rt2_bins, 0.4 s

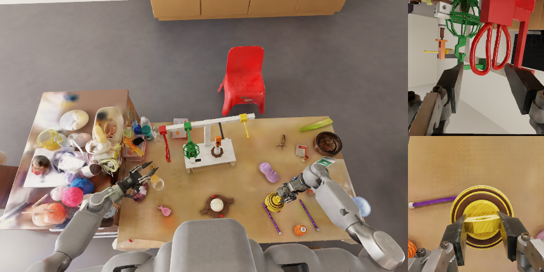R 309 -384 152, -12 31 -94, 94 33 -1, 36. L 465 252 316, 64 -74 -20, 75 66 -7, 45. Camera 32 10 1451, 46 -1 -89, -4 -100 -1

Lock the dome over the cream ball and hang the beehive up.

0 128 163 141 128 127 144 255 126 128 127 81 188 137 125
